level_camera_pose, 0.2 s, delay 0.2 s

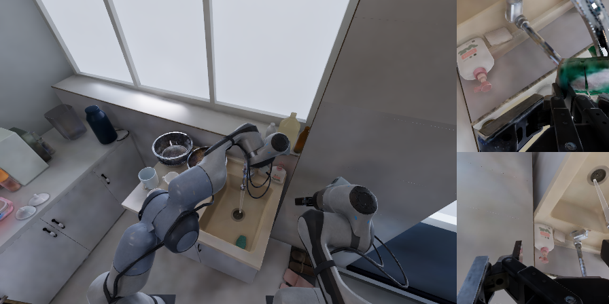R 338 744 415, 0 88 47, -100 0 0, 88. L 186 769 739, -1 78 63, -66 -48 58, 9. Camera 1133, 0 73 68, 100 0 0
R585686354500588547400500500088 L547692435499578563434452558009

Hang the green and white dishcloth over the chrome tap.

L547693434499578562434453558000
